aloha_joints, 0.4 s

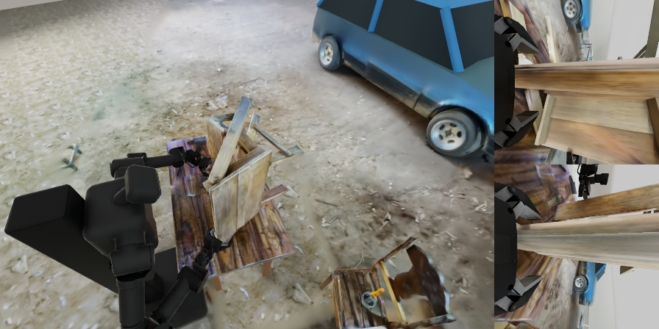R joints 18 -39 30 -119 -22 3 0, 367 -64 195, 75 63 -21, 64 -77 0, 105. L joints 13 45 4 -85 36 -8 -52, 439 356 209, 66 -72 -22, -73 -68 1, 107. Camera 288 -632 1431, 23 61 -76, 94 -35 0
[0.233, 0.780, 0.072, -1.481, 0.627, -0.144, -0.903, 1.00, 0.314, -0.688, 0.516, -2.077, -0.376, 0.051, -0.008, 0.99]

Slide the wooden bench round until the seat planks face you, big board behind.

[0.265, 0.769, 0.061, -1.563, 0.613, -0.123, -0.849, 1.00, 0.295, -0.690, 0.501, -2.056, -0.396, 0.048, 0.013, 0.98]
